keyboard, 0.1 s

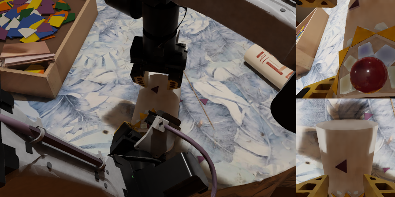R 22 420 364, 0 100 0, 98 -1 -18, 39. L -28 479 287, -14 33 93, 80 60 -9, 14. Camera 546, 1 79 61, 100 -1 0

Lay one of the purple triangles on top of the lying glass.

R> r1 L> x2
